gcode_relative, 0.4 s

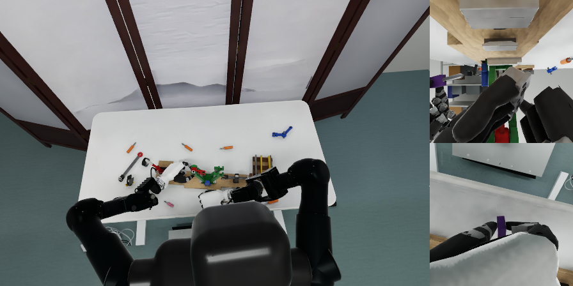R 267 17 48, 10 3 -99, -25 97 0, 9, tips -18 145 183, -14 175 188, -25 143 149, -46 148 144, -68 151 138. L 410 82 64, -10 -92 -38, 99 -12 3, 5, tips 45 126 188, 46 174 194, 49 130 149, 69 135 140, 89 138 130. Camera -7 12 1143, 47 -3 -88, -7 -100 0

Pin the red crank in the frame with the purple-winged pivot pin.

T1 G91 G1 X31.1 Y47.9 Z47.1 A1.5 B-6.0 C-14.6 S0.0
T2 G91 G1 X0.0 Y0.0 Z0.0 A0.0 B0.0 C0.0 S0.0
